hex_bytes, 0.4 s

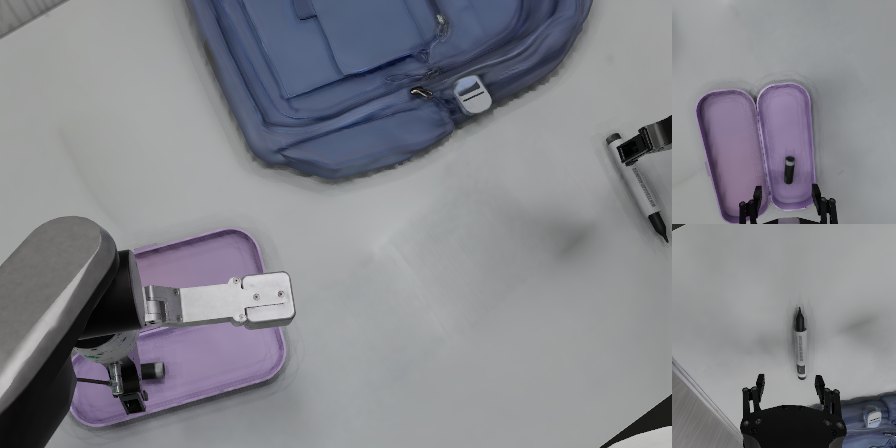R 343 912 366, -2 100 9, -96 0 -27, 69. L -198 911 145, -5 100 -1, 19 0 -98, 69. Camera 980, 0 96 29, 100 0 0

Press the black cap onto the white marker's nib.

8678E19048057FC81D5B07B285792C8057FD7E95F8
